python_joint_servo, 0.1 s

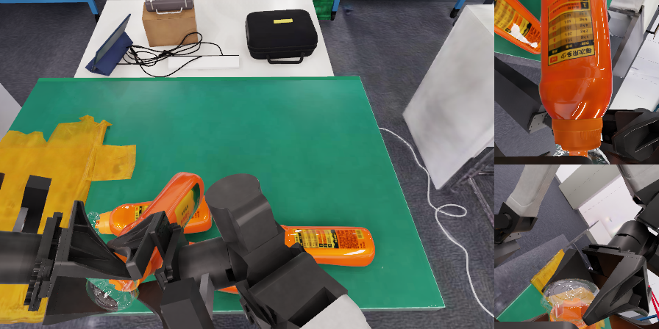R joints 34 75 56 -10 -66 -81, 222 65 319, -21 96 -20, 54 28 79, 72. L joints -7 70 66 -63 53 -48, 188 70 325, 13 -83 -55, 42 -46 79, 60. Camera 108 -92 715, 58 0 -81, 2 -100 1
right.servo_j([0.595, 1.312, 0.977, -0.168, -1.146, -1.406])
right.gripper.move(0.072)
left.servo_j([-0.128, 1.219, 1.155, -1.100, 0.929, -0.837])
left.gripper.move(0.060)

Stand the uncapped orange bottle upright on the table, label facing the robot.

right.servo_j([0.593, 1.314, 0.946, -0.143, -1.116, -1.404])
left.gripper.move(0.020)
